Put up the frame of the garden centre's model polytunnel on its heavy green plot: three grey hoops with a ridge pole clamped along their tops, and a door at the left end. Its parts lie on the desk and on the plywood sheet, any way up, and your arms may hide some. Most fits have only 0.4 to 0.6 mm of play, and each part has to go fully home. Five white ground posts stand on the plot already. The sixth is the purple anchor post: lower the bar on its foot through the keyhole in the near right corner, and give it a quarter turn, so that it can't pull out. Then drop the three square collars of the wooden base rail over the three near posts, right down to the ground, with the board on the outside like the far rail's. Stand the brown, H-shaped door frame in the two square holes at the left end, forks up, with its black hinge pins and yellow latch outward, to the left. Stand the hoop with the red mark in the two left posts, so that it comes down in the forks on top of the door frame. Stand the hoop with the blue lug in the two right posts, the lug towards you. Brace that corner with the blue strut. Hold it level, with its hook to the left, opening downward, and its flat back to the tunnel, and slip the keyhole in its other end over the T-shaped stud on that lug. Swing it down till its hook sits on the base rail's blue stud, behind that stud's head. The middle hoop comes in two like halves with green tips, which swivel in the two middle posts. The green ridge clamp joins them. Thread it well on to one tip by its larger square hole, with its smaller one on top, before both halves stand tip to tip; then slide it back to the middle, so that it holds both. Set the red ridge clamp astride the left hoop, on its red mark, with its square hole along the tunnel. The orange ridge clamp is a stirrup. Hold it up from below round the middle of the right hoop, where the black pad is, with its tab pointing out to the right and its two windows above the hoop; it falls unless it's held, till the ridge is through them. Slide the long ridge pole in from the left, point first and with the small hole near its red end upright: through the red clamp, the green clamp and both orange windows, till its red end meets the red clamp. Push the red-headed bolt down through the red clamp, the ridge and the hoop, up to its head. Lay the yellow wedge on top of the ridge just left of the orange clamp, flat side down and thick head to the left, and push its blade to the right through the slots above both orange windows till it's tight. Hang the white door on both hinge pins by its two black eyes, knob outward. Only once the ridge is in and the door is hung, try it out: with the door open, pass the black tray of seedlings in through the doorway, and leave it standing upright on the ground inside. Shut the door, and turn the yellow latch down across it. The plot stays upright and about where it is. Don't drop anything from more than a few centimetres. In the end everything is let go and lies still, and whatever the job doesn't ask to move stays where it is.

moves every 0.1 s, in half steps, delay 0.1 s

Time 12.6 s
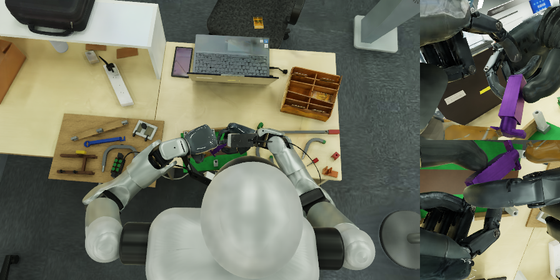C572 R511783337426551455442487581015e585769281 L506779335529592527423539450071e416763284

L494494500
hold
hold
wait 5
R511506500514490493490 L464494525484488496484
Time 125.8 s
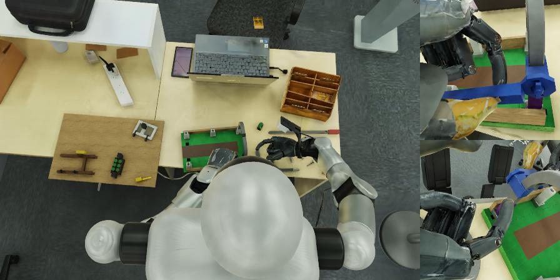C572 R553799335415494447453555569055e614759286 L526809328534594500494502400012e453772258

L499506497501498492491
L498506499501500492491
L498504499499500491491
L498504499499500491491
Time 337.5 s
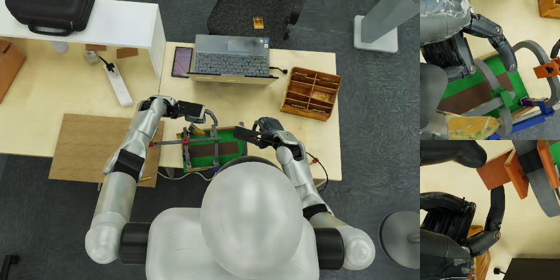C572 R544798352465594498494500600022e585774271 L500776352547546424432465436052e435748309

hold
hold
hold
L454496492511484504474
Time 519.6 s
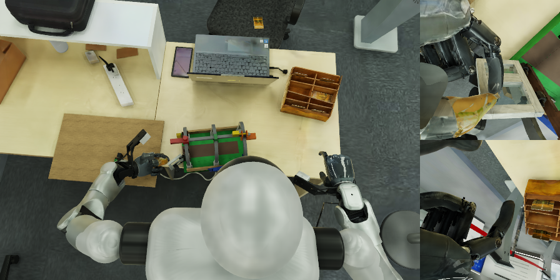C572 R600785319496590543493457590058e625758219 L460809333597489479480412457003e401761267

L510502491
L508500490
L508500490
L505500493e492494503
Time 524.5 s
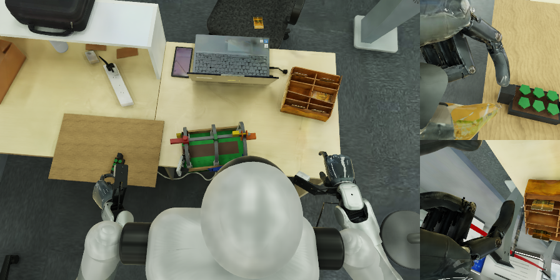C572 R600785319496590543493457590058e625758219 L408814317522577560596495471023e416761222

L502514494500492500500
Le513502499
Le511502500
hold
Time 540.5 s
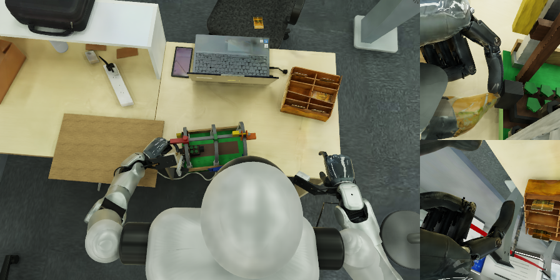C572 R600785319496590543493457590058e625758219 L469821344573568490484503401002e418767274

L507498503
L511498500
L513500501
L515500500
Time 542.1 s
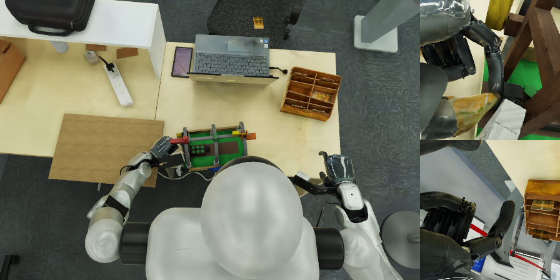C572 R600785319496590543493457590058e625758219 L476821345573568490484503401002e420767276

L512500503e496496509
L510500502e494496509
L503500503
L503500503
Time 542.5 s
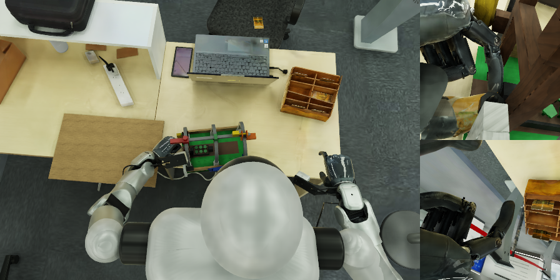C572 R600785319496590543493457590058e625758219 L478821345573568490484503401002e420767277

hold
hold
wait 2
L486500499
L473500498
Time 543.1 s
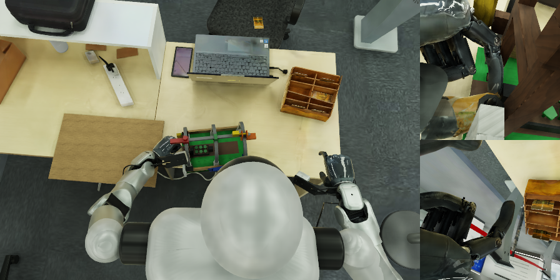C572 R600785319496590543493457590058e625758219 L478821346573568490484503401002e420767277

L463500496
L461502495
L457484479490496498500
L454466464479494498500
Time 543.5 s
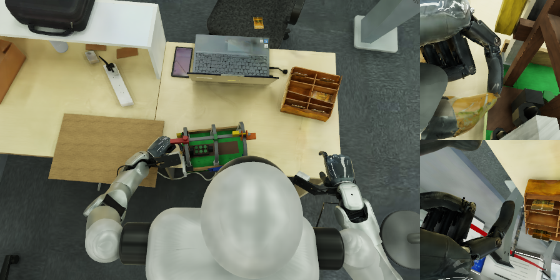C572 R600785319496590543493457590058e625758219 L472820345573567490485502401002e415766275

L441450453462490498500
L432438454450486495500
L439440459447486494500
L449452465446486496500
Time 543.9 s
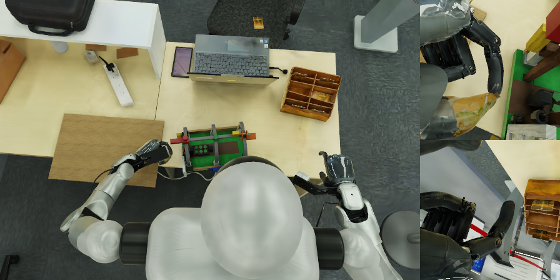C572 R600785319496590543493457590058e625758219 L462809338578559478493474404002e402762266

L468466479446486496500
L481476488447486494500
L502490501447486492500
L515502512447486492500
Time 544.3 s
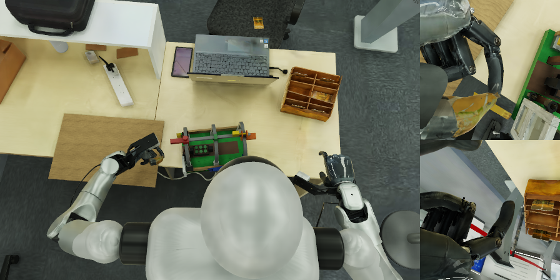C572 R600785319496590543493457590058e625758219 L457803334583544466501437422002e396758264

L532518528447486492500e525504557
L546528536447484492500e536506572
L550534548451486493500
L560540550456488491500
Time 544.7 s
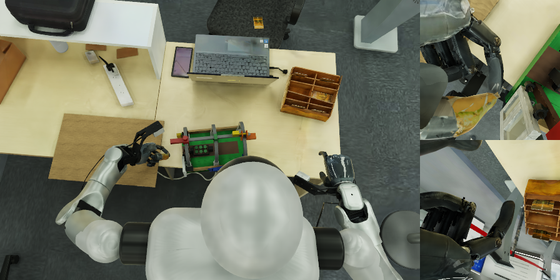C572 R600785319496590543493457590058e625758219 L463809338589524462504411454002e401759274

L557540553464488494500
L557538553469490496500
L538518534484494498500
L520496519
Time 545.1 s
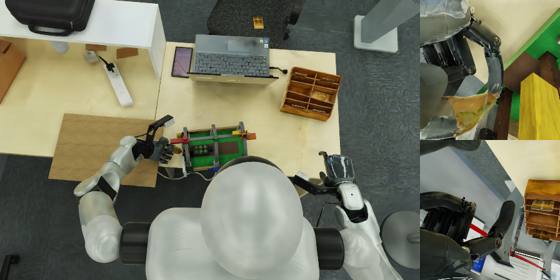C572 R600785319496590543493457590058e625758219 L473818346593511465504402479002e412757290

L505496504
hold
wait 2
L503504499
L506506496
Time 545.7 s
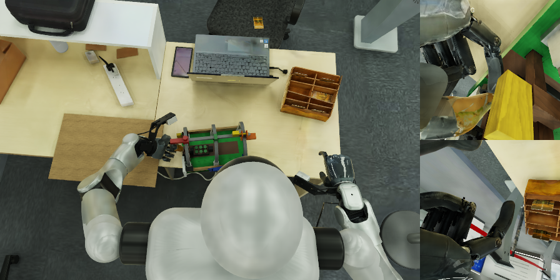C572 R600785319496590543493457590058e625758219 L474818347593510465503402480002e414757292

L506508496
L503506497e497488514
L505508498e498486516
L500504504
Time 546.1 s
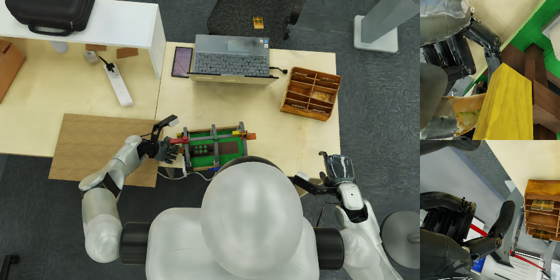C572 R600785319496590543493457590058e625758219 L476819346593509465502402480002e415757293

L503506503
L502506501
L506502500
L510500502
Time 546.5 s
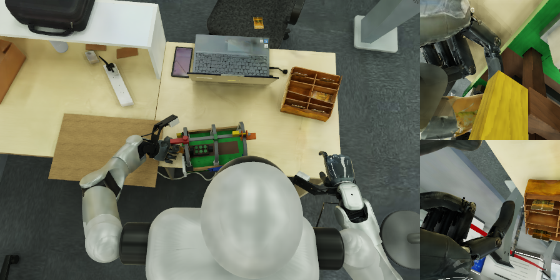C572 R600785319496590543493457590058e625758219 L476820346593510465503402480002e415756294

L513500501
L508498501e503492510
L508498501e502492512
L506496507
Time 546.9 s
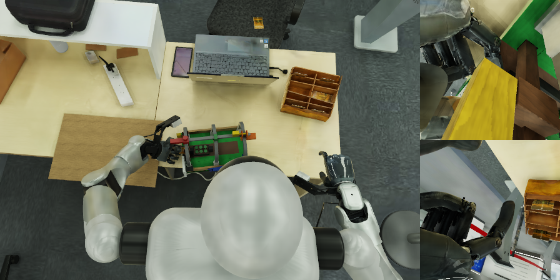C572 R600785319496590543493457590058e625758219 L478821346593510465503402480002e416756295

L509498506
L510498502
L508500501
L508500501
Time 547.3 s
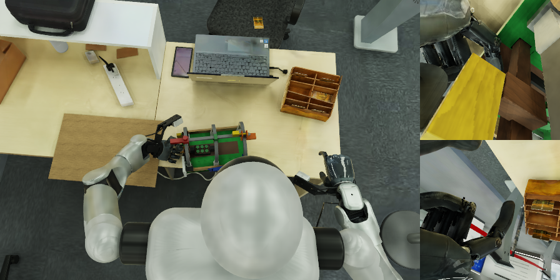C572 R600785319496590543493457590058e625758219 L480820346593510465503402480002e417755296

L510498502
L500500500
L500500500
L500498500
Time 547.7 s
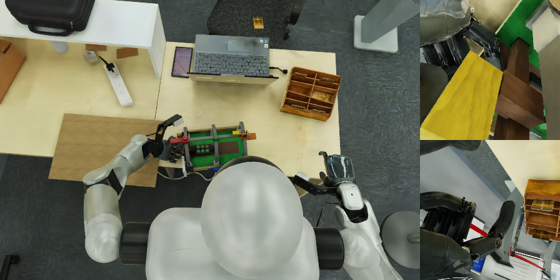C572 R600785319496590543493457590058e625758219 L480820346593510465503402480002e417755296

hold
L486498499
L469500496
L460502497
L460500497
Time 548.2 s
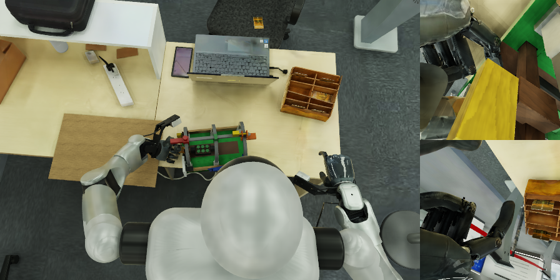C572 R600785319496590543493457590058e625758219 L477820346593510464503402480002e415755295

L470482501
L475466503
L443450503508500507500
L404440503518502514500
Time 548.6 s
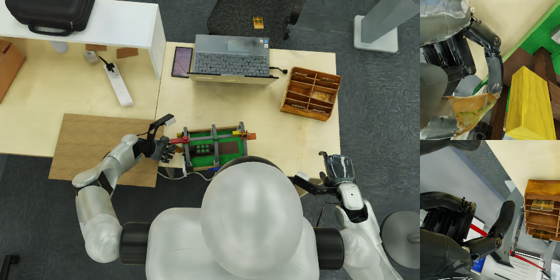C572 R600785319496590543493457590058e625758219 L472815346593511464503402479002e408752293

L388440494532504521500
L395444488543504528500
L420454479546504531500
L439462476547504534500e432442456
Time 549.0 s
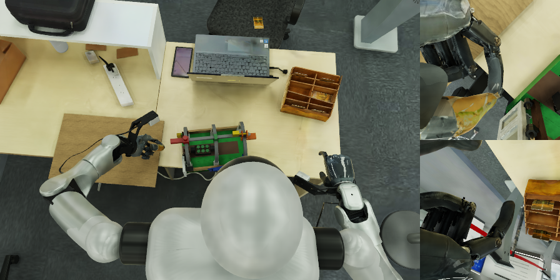C572 R600785319496590543493457590058e625758219 L454803345588533467516412455002e390742286

L461470469549506533500e449452460
L468472472549508533500
L484478470548508532500
L494482467548508532500
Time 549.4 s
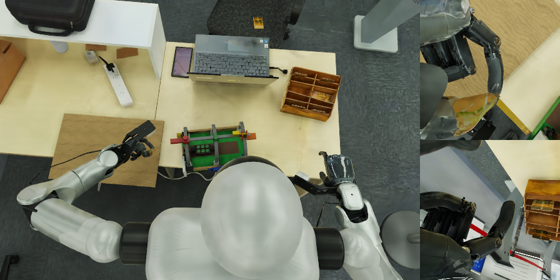C572 R600785319496590543493457590058e625758219 L447797340575563481532440426002e381734278

L506488464547508529500
L512494464547506529500e503528460
L523498464546506531500e514546460
L534510453542506530500
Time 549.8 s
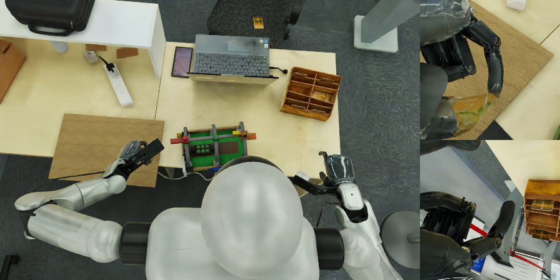C572 R600785319496590543493457590058e625758219 L448793335557582506537480409002e380737271

L548512455543508528500
L554528444538506528500
L569544435538502528500e598596378
L581542442539504526500e603578409
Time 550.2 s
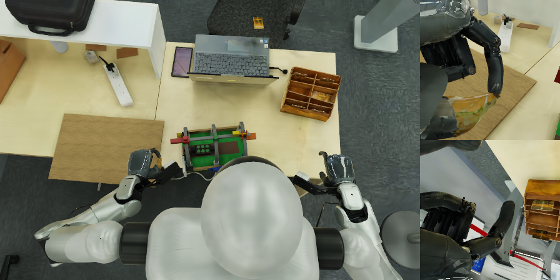C572 R600785319496590543493457590058e625758219 L457793329539586534531522408002e391754253

L590538458530504516500
L590538469523502511500
L590536480518502509500e607544463
L591538482514502508500e614536463
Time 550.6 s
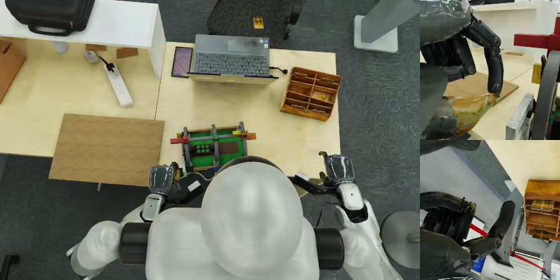C572 R600785319496590543493457590058e625758219 L473801322527581552522547415002e409766242

L557522486
L524506494
hold
hold
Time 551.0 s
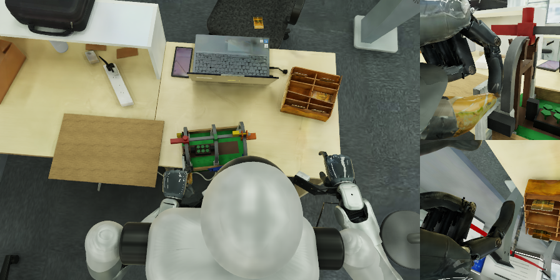C572 R600785319496590543493457590058e625758219 L483805320526579555521551417002e421769238

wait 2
L497504503
L496506505
L495508507e522502483
L498504506e529500475
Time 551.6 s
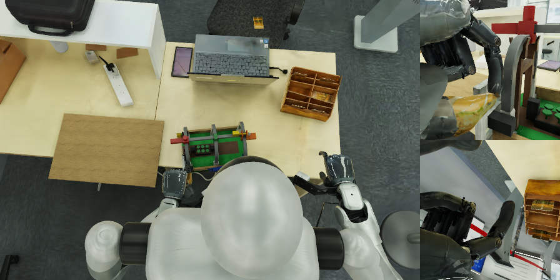C572 R600785319496590543493457590058e625758219 L482806321526579556521552417002e422770238

L501510498
L500512500
L498512506e525500486
L498506506e529500481
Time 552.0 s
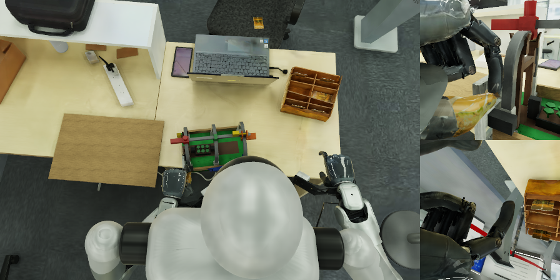C572 R600785319496590543493457590058e625758219 L481807321526579556521552417002e425770235

L497504497
L493502495
L488502497
L490500498
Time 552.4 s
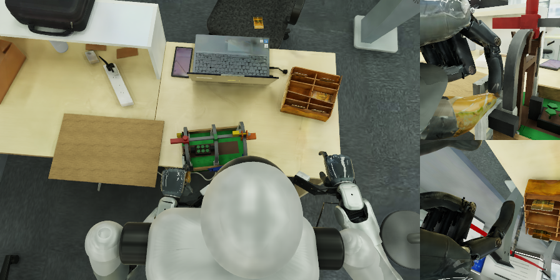C572 R600785319496590543493457590058e625758219 L480808322526579555521551417002e428770233

L490500498e508496486
L490500498e510496485
L491502496
L493502497
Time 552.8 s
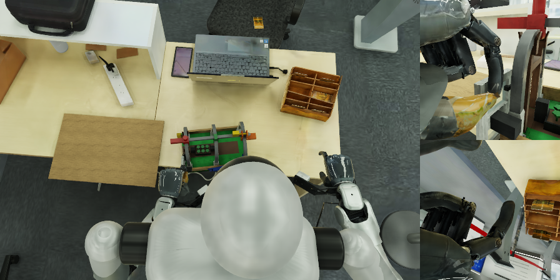C572 R600785319496590543493457590058e625758219 L478808322526579556521551417002e428769231

L490500498
L488500497
L487500499
L490502498
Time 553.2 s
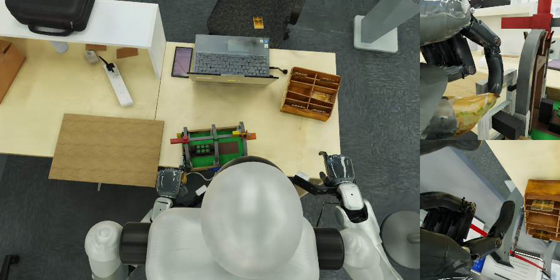C572 R600785319496590543493457590058e625758219 L477808321526579555521551417002e428769231

L489502500
L489502500
L487500501
L489500500
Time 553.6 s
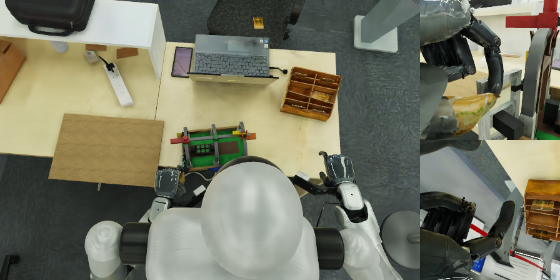C572 R600785319496590543493457590058e625758219 L475808321526579555521551417002e426769231

L489500500e500498494
L489500500e500498494
L489500500
L494500500
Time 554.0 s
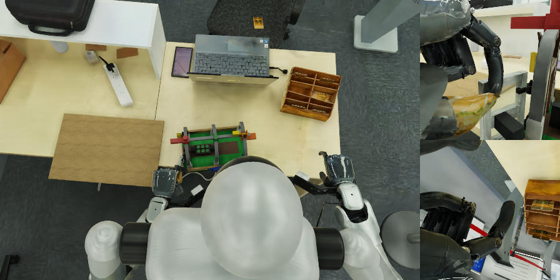C572 R600785319496590543493457590058e625758219 L473808322526579556521551417002e426768230

L490502503
L488502502
L488500504
L490500503
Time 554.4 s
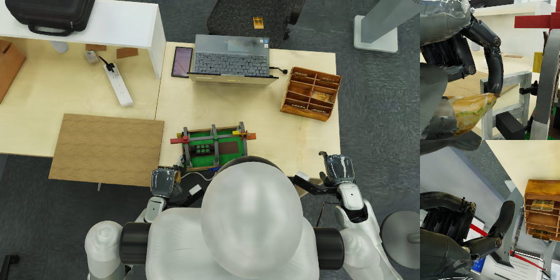C572 R600785319496590543493457590058e625758219 L471808322526579555521551417002e425768230

L490500504
L489500506
L489500506
L492500503e506500496
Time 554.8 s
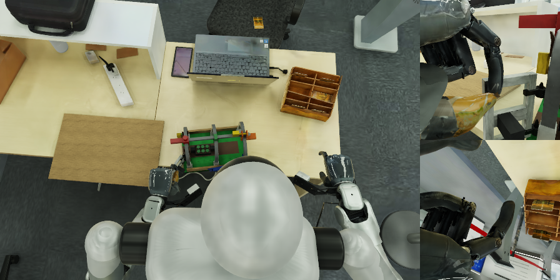C572 R600785319496590543493457590058e625758219 L469808323526579555521551417002e424768230

L491500505e506500496
L492502503
L491500505
L491500505
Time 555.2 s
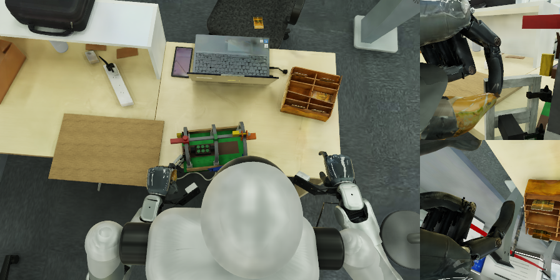C572 R600785319496590543493457590058e625758219 L467808324526579555521551417002e424768230

L491500507
L491500507
L490500509
L491500505e508500497
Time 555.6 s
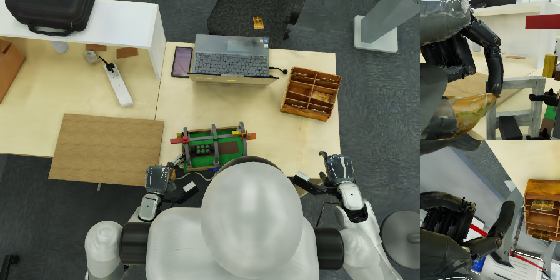C572 R600785319496590543493457590058e625758219 L466808325526579556522551417002e423768231

L491502505e510502496
L496502505
L493502508
L495500507
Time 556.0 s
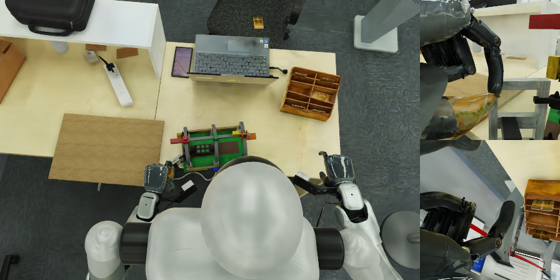C572 R600785319496590543493457590058e625758219 L464808326526579556521551417002e424768231

L493500508
L492502510
L491502512e508502501
L495500507e512502498
